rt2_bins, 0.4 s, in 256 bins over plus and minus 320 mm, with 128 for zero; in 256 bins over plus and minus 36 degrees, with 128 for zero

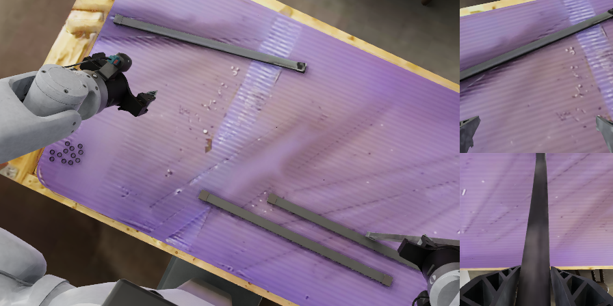R 297 -296 326, 46 10 -88, -3 99 10, 20. L 351 303 236, 54 -14 -83, -26 -96 -1, 83. Camera 130 -3 1247, 17 8 -98, 43 -90 0

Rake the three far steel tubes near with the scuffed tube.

0 129 128 135 128 128 128 255 128 128 128 128 128 128 0
